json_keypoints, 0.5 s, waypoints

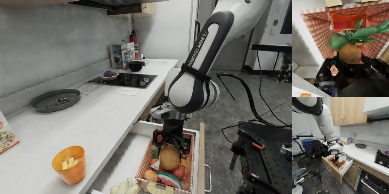R 473 77 114, -1 31 -95, -100 -3 0, 78. Camera 382 468 577, 37 -82 -44, -92 -40 -4
{"arm": {"points": [474.1, 40.0, 228.4, 522.4, 78.6, 114.5, 424.3, 75.6, 114.1]}}

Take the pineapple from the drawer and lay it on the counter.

{"arm": {"points": [475.5, 41.0, 297.6, 502.8, 79.6, 183.6, 445.3, 77.7, 183.7]}}
